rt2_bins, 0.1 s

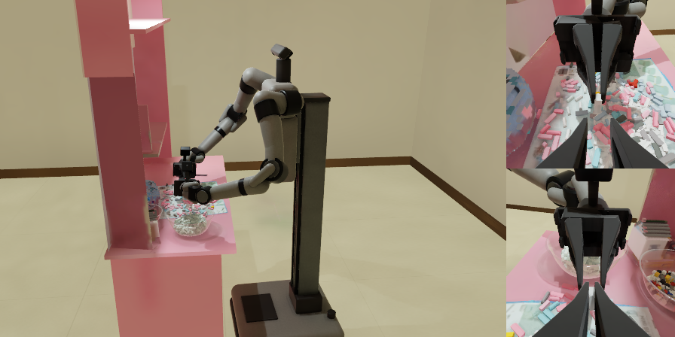R 442 -34 141, -2 99 -12, 100 3 8, 5. L 442 2 126, 4 -98 -20, -100 -2 -7, 19. Base. Camera 441 1812 850, -15 -93 -34, -99 16 0

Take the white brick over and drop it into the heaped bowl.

0 128 128 128 128 128 128 255 128 125 127 128 128 128 200 128 128 128
